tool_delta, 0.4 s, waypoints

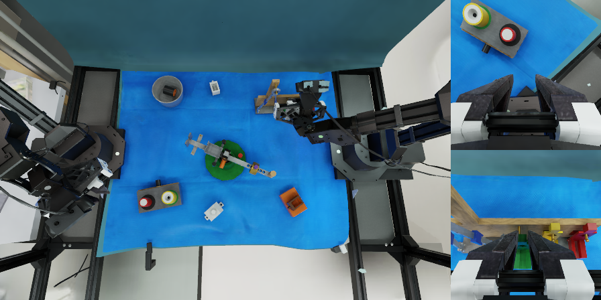R 239 670 335, -2 62 78, 100 -2 5, 11. L -308 567 11, 23 94 -25, -75 1 -66, 28. Camera 772, 2 97 23, 100 -2 0

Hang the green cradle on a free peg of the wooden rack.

R502496497502499501489 L500500500500500500501
